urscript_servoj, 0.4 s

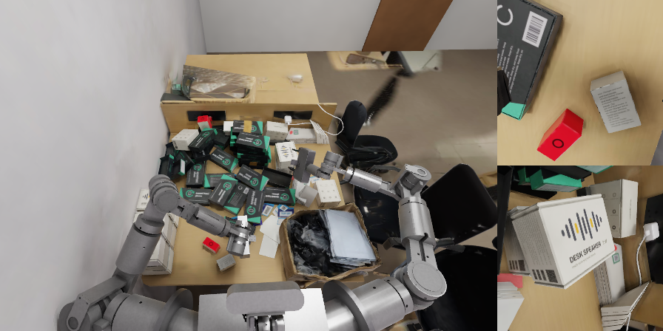R joints -9 51 2 -84 38 55 -9, 733 -250 269, 76 28 -59, 64 -22 73, 96. L joints -33 109 45 -101 -123 45 -18, 308 39 186, 9 0 -100, -100 -2 -9, 87. Camera -97 36 1415, 57 -3 -82, -6 -100 0
servoj([-0.1602, 0.8934, 0.0371, -1.4627, 0.6633, 0.9530, -0.1656]) # right
rq_move(0) # right
servoj([-0.5709, 1.8959, 0.7863, -1.7604, -2.1462, 0.7898, -0.3154]) # left
rq_move(24) # left

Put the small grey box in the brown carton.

servoj([-0.5233, 1.8608, 0.7800, -1.7825, -2.0960, 0.8143, -0.4167]) # left
rq_move(22) # left
